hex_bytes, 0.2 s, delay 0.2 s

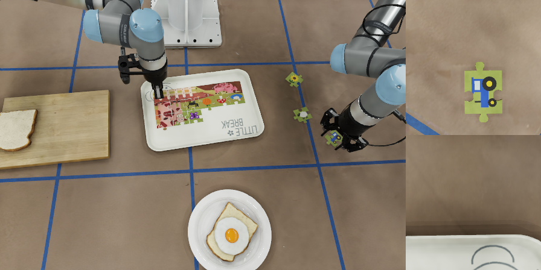R -106 811 513, -1 100 0, -18 0 98, 0. L 438 773 341, 0 100 0, 60 0 -80, 55. Camera 828, 5 91 41, 100 -5 0

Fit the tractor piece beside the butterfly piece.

800800800800800800FFA8AA8028B18008008005F3
